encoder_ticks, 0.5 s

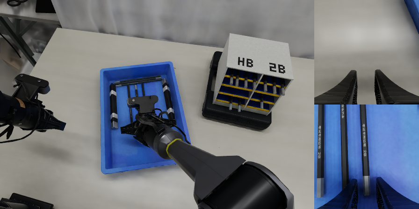R joints 48 129 -81 -29 26 53, 347 55 17, 42 17 -89, 38 -93 0, 20. L joints 2 73 -38 -2 45 5, 241 300 136, 27 0 -96, -4 -100 -1, 20. Camera 82 -42 654, 47 12 -87, 24 -97 0
2590,3513,1130,1716,2348,2651,20,2066,2875,1617,2028,2556,2109,20

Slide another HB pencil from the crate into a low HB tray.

2590,3528,1130,1707,2335,2661,0,2066,2875,1617,2028,2556,2109,20
